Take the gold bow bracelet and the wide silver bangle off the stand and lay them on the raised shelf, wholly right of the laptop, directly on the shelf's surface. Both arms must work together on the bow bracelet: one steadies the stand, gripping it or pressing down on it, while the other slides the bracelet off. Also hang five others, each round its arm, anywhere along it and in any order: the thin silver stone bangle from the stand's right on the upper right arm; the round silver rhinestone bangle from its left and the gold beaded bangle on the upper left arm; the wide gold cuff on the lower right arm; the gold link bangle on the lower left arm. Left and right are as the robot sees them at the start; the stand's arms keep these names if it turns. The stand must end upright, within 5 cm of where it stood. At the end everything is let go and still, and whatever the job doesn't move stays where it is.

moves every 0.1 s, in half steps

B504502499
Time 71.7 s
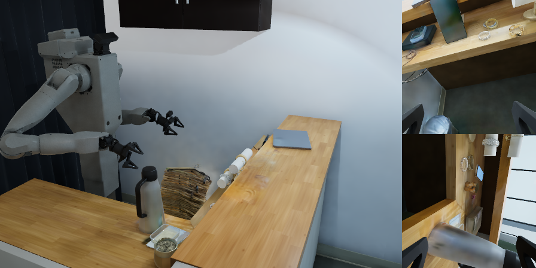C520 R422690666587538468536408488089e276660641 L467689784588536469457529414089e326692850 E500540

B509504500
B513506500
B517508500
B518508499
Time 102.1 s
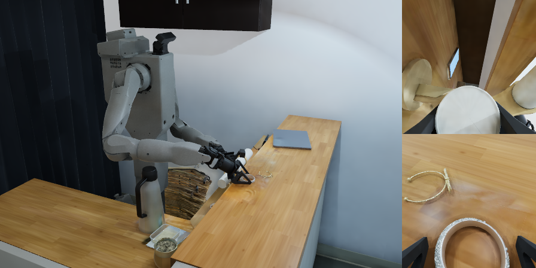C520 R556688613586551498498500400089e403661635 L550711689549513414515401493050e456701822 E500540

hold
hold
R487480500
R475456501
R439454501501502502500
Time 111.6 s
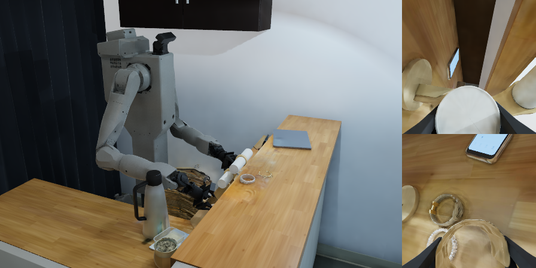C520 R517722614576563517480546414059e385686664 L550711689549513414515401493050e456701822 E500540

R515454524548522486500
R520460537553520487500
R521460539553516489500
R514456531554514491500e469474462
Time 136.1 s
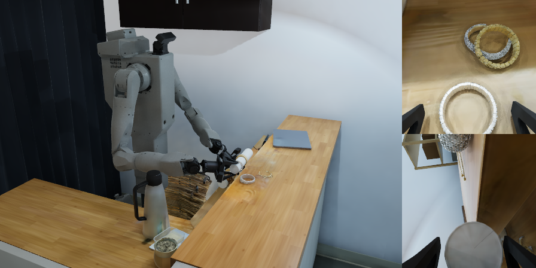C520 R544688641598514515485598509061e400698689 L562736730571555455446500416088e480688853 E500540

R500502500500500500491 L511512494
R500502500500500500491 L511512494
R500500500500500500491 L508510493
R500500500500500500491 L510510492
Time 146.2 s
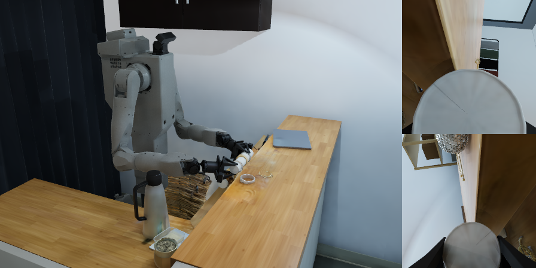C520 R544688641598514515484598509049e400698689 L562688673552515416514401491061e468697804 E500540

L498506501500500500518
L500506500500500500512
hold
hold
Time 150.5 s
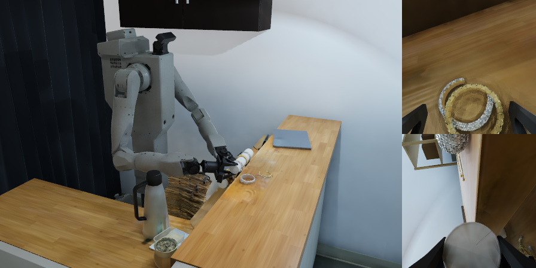C520 R544688641598514515484598509049e400698689 L574732712577535447438523425082e493686838 E500540

L505510492
L507510491
L507510491
L504504492
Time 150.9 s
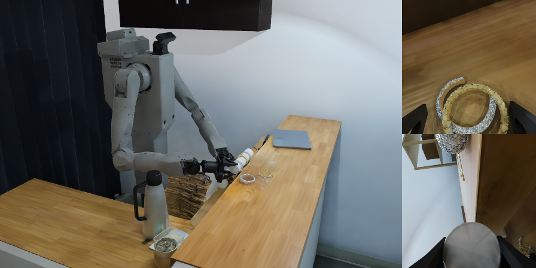C520 R544688641598514515484598509049e400698689 L576735711577535447438523425082e493686837 E500540

L499500492
L498498494
L498498494
L496500495
L496498495
L497500497
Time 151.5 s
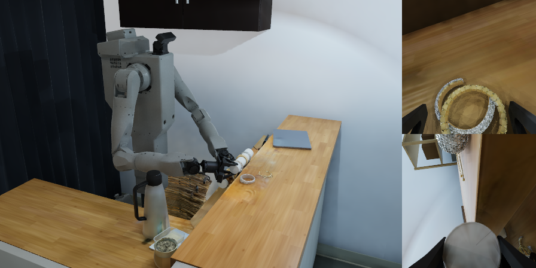C520 R544688641598514515484598509049e400698689 L576734711577535446438522425082e493686836 E500540

L499500498
hold
hold
L497502499500500500472
L497504497500500500472
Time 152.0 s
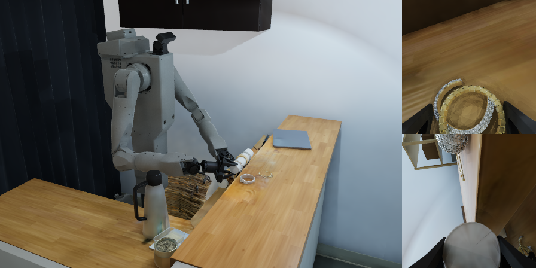C520 R544688641598514515484598509049e400698689 L575734710577535446437522425066e493686836 E500540

L499504498500500500484
L500504500500500500493
L501504502500500500493
L501504502500500500493
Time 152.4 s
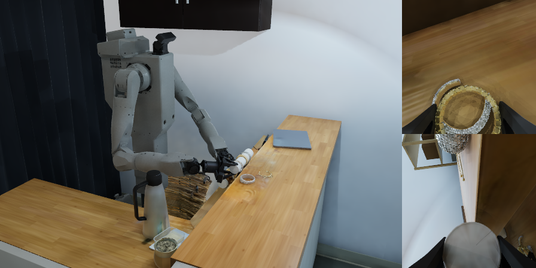C520 R544688641598514515484598509049e400698689 L575734710577534446437522425061e493686836 E500540

L501504502
L499504503
hold
L489486506500500500506
L478468510
L467440510483500513500
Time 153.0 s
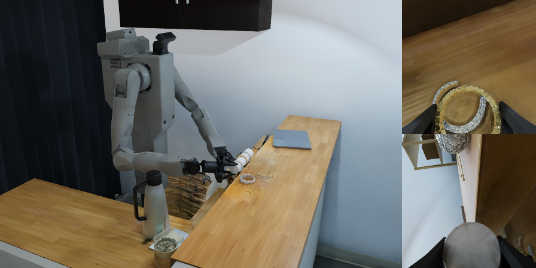C520 R544688641598514515484598509049e400698689 L572730710576535445436519425062e492686838 E500540

L464424511470500522500
L470418507460498530500
L475422501456498536500
L481430494455498540500
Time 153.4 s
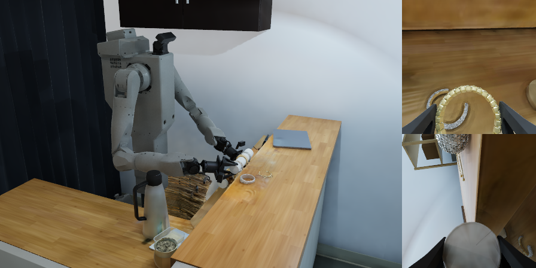C520 R544688641598514515484598509049e400698689 L567715711568535436437483424062e489686845 E500540

L481434490456500542500
L489440487457498544500
L492440484458498543500
L492444478461500544500
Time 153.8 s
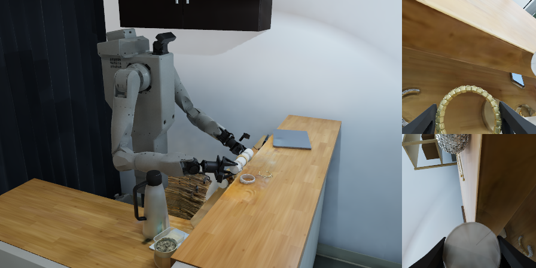C520 R544688641598514515484598509049e400698689 L567702708558534426450443435062e485689845 E500540

L493444475462500548500
L500446472465500549500
L503444469465500549500
L506452466471500547500
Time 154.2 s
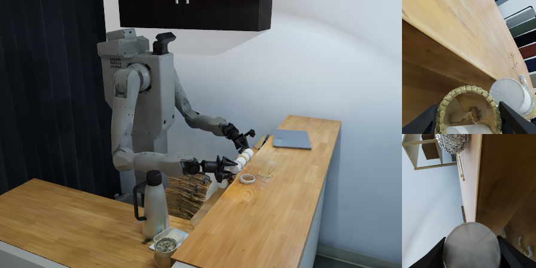C520 R544688641598514515484598509049e400698689 L567691703546533418477415453062e483691837 E500540

L508460463474500544500
L509470462481500535500
L509472462485500529500
L509478467488500519500
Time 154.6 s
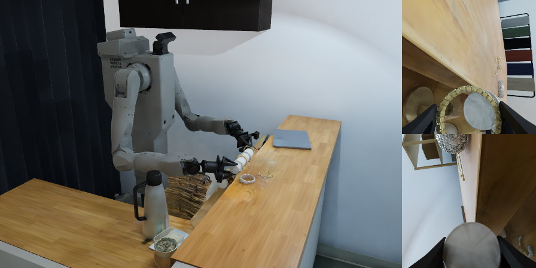C520 R544688641598514515484598509049e400698689 L569687697538533414499407464062e482693827 E500540

L509482473492498512500
L503492484496500506500
L500494494
L503494501
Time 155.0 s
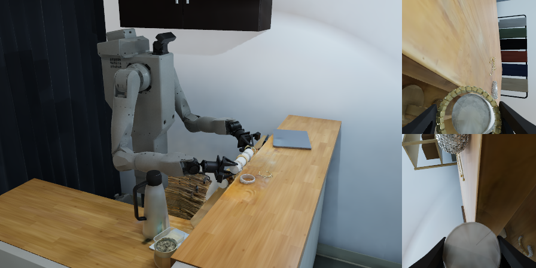C520 R544688641598514515484598509049e400698689 L569686693537532413503406467062e482693823 E500540

L503494501
L503494501
L503494501
L503496501
hold
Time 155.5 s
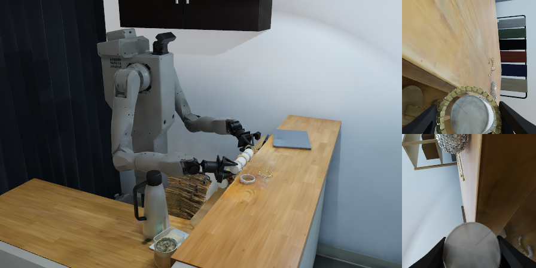C520 R544688641598514515484598509049e400698689 L569685693537532413503406467062e483693823 E500540

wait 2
L498500494
L496500489
L494500485
L494500485
L494502485
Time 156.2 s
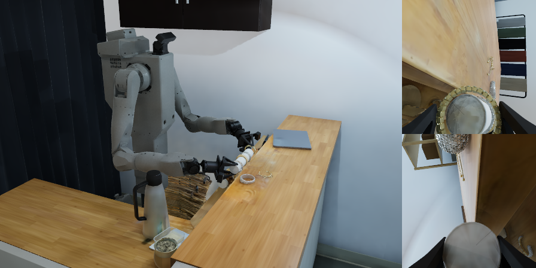C520 R544688641598514515484598509049e400698689 L569685692537532413503406467062e483693822 E500540

L494504485
L494504485
L493502486
L496506489498498501500
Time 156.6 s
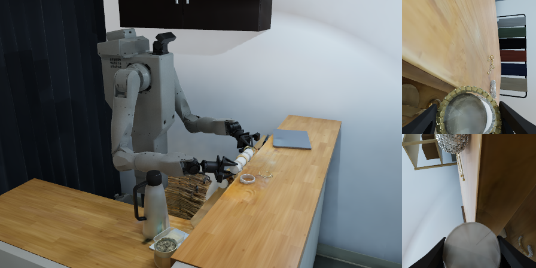C520 R544688641598514515484598509049e400698689 L568685689537532413503406467062e482693820 E500540

L498512494496498501500
L499518496494500502500
L497522497495500504500
L494520496
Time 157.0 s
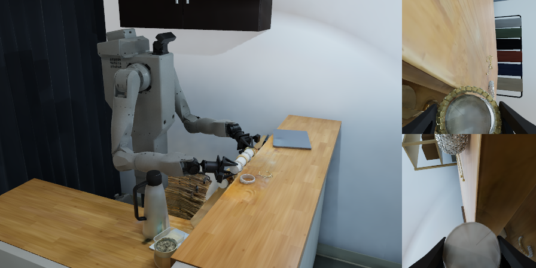C520 R544688641598514514484598510049e400698689 L568687688537529412504404471062e481693820 E500540

L492516490489500506500
L493512488480500510500
L491518488477498513500
L491516488483498513500
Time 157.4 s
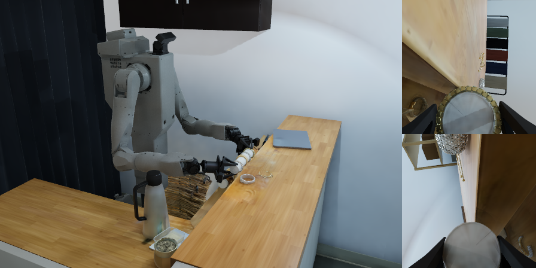C520 R544688641598514514484598510049e400698689 L566687686535518408509402484062e478695818 E500540

L491514486488500509500
L490508485490500508500
L493508488492498507500
L493508488495498504500
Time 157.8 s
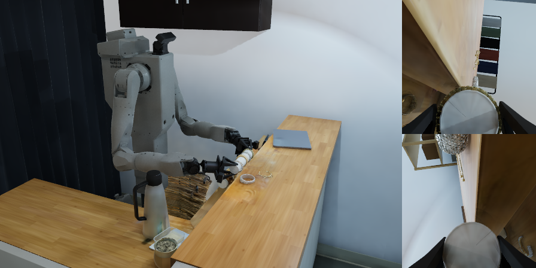C520 R544688641598514514484598509049e400698689 L565687683534514407514401491062e476696815 E500540

L491508488
L493506488
L496506489
L497506493
